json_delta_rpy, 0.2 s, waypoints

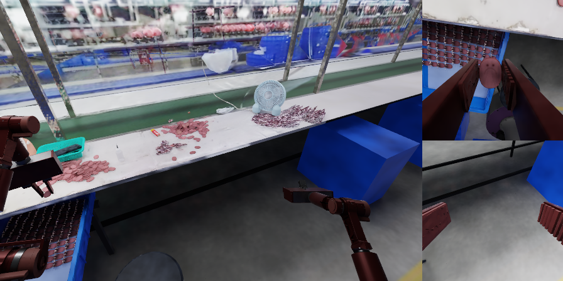R 698 -387 -28, 79 1 -62, 1 -100 0, 92. L 572 621 98, 7 4 -100, 54 -84 1, 23. Base. Camera 54 0 680, 83 0 -56, 0 -100 0

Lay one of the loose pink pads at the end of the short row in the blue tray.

{"right": {"rotation": {"roll": 0.0, "pitch": -0.1, "yaw": 0.0}}, "left": {"position": {"x": -9.6, "y": 1.5, "z": 2.5}, "rotation": {"roll": 0.4, "pitch": 0.1, "yaw": -1.3}, "grip": 0.19}, "base": {"forward": 0.0, "left": 0.0, "turn_left": 0.1}}
